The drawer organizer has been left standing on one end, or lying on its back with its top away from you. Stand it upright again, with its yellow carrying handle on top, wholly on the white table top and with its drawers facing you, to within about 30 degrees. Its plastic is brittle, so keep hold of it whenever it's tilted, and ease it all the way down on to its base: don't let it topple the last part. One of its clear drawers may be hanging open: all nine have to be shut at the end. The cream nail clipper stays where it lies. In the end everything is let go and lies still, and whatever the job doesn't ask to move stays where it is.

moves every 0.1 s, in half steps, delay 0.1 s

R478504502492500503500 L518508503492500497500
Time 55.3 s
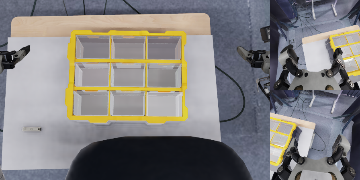C581 R587709322479558579596498527121e614685197 L412704319518557580597501478120e418698199

R454510504484502505500 L536514507482500495500
R433510509479500506500 L553516512479502492500
R423508510477500508500 L557516515477502492500
R435506511481500509500 L551516512481502492500e479490536
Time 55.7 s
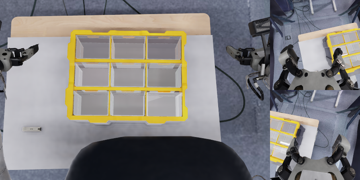C581 R577713322478569569597506525121e613687205 L420708320520568570597493479120e418697205

R435508511481500509500 L553516514481502492500e471486534
R431514511477502508500 L549524512476500494500
R433510511479500506500 L549520512479502492500
R433510511481500507500 L551520512481502492500e479484540
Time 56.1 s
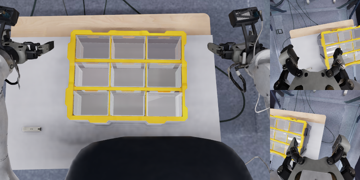C581 R564716323474577558596515522121e609689217 L429712322524577559597485480120e415695213

R431516511477502508500e481496565 L555524512479500492500e472478544
R433516509479500508500e485490561 L545526510478502496500
R441518509481500507500 L547528510478502494500
R435524509477500508500 L551530512479500492500e492482548
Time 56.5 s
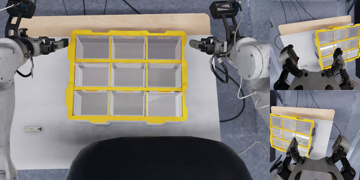C581 R551720325471584546596523518121e604689229 L439717324529584547596477483120e413693222

R433526509477500508500 L553530512479500492500e486476545
R437528509481502507500e480486553 L541538511480502496500
R443532508484502505500e488482545 L541542509480502494500
R459532507486500503500 L540538507482500495500e499484534
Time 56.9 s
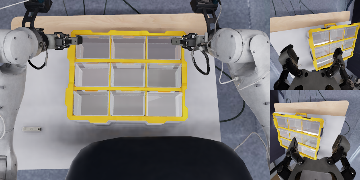C581 R539726326467588534594531512121e597688238 L449725326533588534594470487120e413690230

R463524505488500503500 L534530507486500495500e488480529
R480514502492500501500 L512516505494500500500
R488514503e507486515 L506516502496500500500
R490520501498500502500e513484511 L506520502e481486509
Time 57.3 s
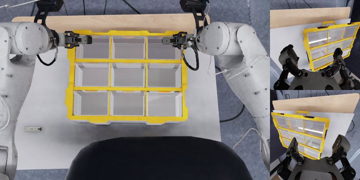C581 R533730326465589528594534511121e595687242 L453729327535589529594467489120e412687234

R496522500 L510522501496500500500e477482508
R496518502496500500500 L500520500
R494514502 L502514502
R490514501 L504514500498500500500
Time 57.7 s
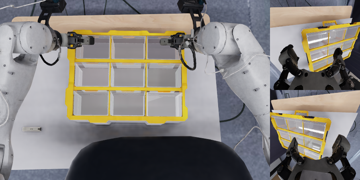C581 R533733326465590527594534510121e596686243 L454733327535590527594466490120e410685235

R492514499e505490508 L508514501e485486509
R492514499498500500500e507488509 L508514503498502498500e481482511
R502510502 L496510502
R500504502 L498504500
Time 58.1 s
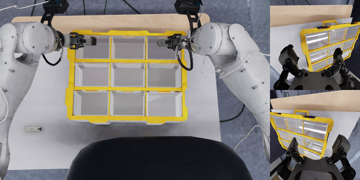C581 R531736327465590526594534509121e596685244 L455736327536590525593465490120e408684236

hold
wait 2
R500522496 L500522498
R502544494500500502500 L502544494500498502500
R503560488 L505562488
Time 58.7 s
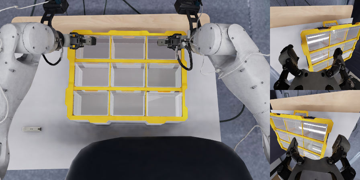C581 R531739327464590527593534510121e595686244 L455739327535590527593466490120e409684236

R503554490 L507556489
R500534494 L503538492
R498530496 L502530494e498498500
R498528498 L504530496e498498502
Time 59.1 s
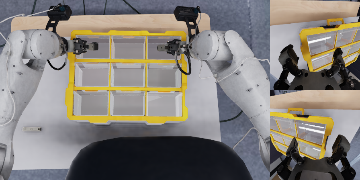C581 R531747326464589526593535510121e594688242 L456747326536590526593465490120e410686235

R500526496 L498524498
R496518498498500500473 L504516500500500500474
R492516499498500500473 L510512501500500500474
R494510500500500500482 L510510499500502500482
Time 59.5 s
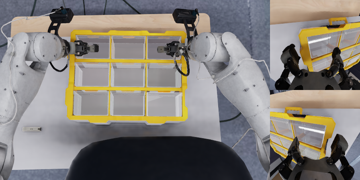C581 R531751325464590525593535509097e593689241 L457751326535590526594466490098e410686235

R492504501 L510504499
R486502499 L514500501
R482500499 L516500501
R478500496 L516500501
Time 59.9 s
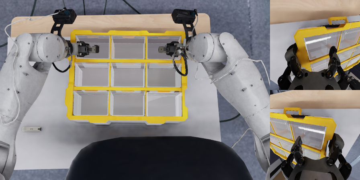C581 R531752326465590526594534508095e592689242 L458752326535590526594467490095e411686235

R476498496 L518498499
R476498494 L518498499
R478498494 L518498499
R478498494 L518498499
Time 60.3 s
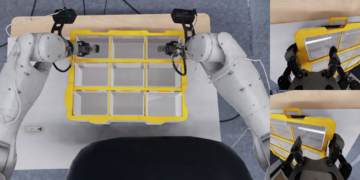C581 R530752326466590526594533508096e592689242 L458752326534590526594468491096e412686235

R478498494 L518498499
R478498494 L518498499
R478498494 L518498497
R478498494 L518498497
R478498494 L518498497
R478498494 L518498497
R476498494 L522498498
R476498494 L522498498
R477498492 L522496498
R477498492 L522496498
R467496491 L538496497
R463496491 L542494497
R461490489502494504500 L543488493502504494500
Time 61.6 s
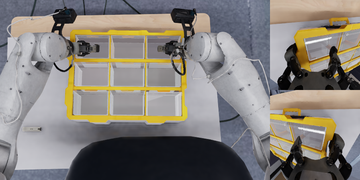C581 R530752327467591527594532507097e591689242 L458752326532591526595469492097e412686235

R461484487504494506507 L543482491505504492500
R461466483506494506500 L543466487507506493500
R461450481507494507500 L541450487509506493500
R459442485511492507500 L541440489513506491506
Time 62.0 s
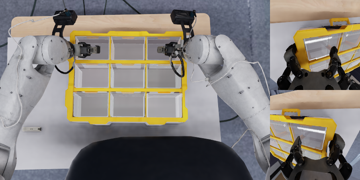C581 R530750325469590529595530507099e593689240 L458750324531591529595470492099e410687233

R459440487515492509500 L541440491517506491500
R461440489517492509500 L539442493519506491500
R461442491517492507500 L539442495519506491500
R460440497519492508500 L536440499521506492500
